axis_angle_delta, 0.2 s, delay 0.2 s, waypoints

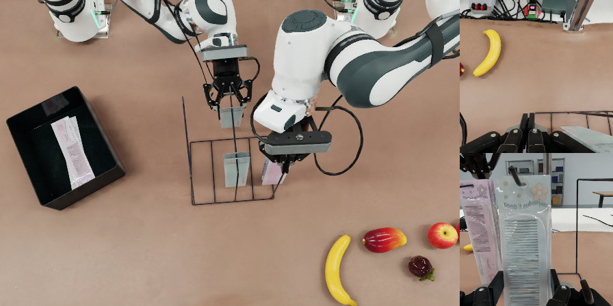R 435 23 175, 97 10 -24, 10 -99 0, 60. L 624 149 285, 42 1 -91, 5 -100 1, 5. Camera 864 28 1052, -34 -1 -94, 0 100 -1

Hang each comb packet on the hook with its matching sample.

right position: 3.5 0.4 -0.2; rotation: 0.09 -0.99 -0.12 8.2; gripper: 5.0
left position: -0.1 0.1 -0.5; rotation: -0.24 0.24 0.94 0.5; gripper: 0.0
